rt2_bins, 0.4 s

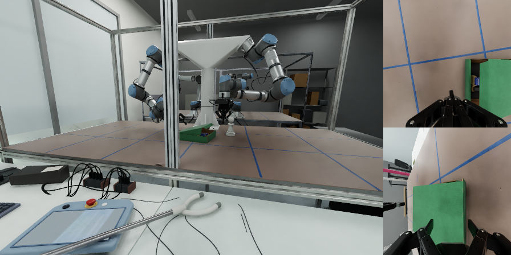R 432 -125 72, 13 70 -71, -12 -70 -71, 88. L 492 201 145, 0 0 -100, -18 -98 0, 0. Camera 1688 256 341, -95 -23 -20, -24 97 0

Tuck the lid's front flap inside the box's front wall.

0 128 130 126 128 128 128 0 128 128 128 128 128 128 255
